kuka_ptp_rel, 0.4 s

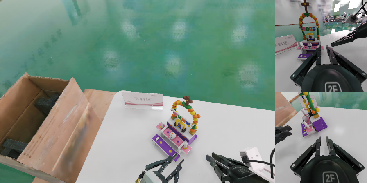R joints 54 -48 -75 60 164 22 170, 484 -95 53, 54 62 -57, 59 -76 -27, 23. L joints -9 75 26 -60 3 39 81, 424 26 112, 86 -49 -15, -50 -87 0, 23. Camera 226 41 719, 59 27 -76, 29 -95 -12

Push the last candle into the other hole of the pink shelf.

R: GRIP(24.0)
L: PTP_REL {A1 0.22, A2 -1.03, A3 2.59, A4 -0.88, A5 -4.40, A6 -0.22, A7 3.04}
L: GRIP(23.6)
